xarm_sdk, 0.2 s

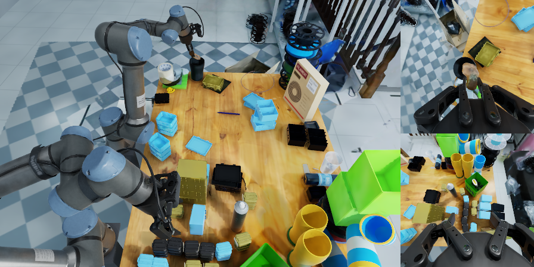R 369 -330 428, 48 -2 -88, -3 -100 1, 88. L 382 792 221, 24 22 -95, 26 -95 -15, 31. Camera 426 -635 1159, 0 64 -77, 100 0 0
right.set_servo_cartesian([368.8, -329.9, 428.5, 179.5, -28.9, -1.2])
right.set_gripper_position(850)
left.set_servo_cartesian([382.4, 791.5, 220.7, -170.7, -16.5, 12.8])
left.set_gripper_position(300)

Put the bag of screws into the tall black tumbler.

left.set_servo_cartesian([389.5, 817.6, 216.1, -172.9, -4.0, 4.2])
left.set_gripper_position(0)
